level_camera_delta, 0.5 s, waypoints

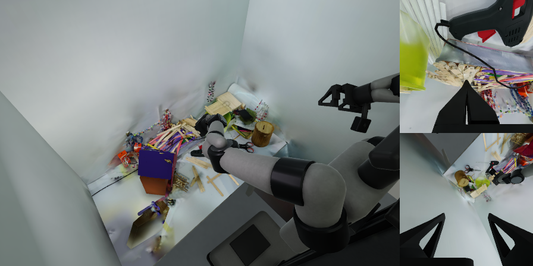R 450 517 535, -34 82 45, -94 -34 -9, 89. L -7 859 709, -48 80 35, -57 2 -82, 0. Camera 955, 1 78 62, 100 -1 0

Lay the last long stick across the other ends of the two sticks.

L531470468500501473500
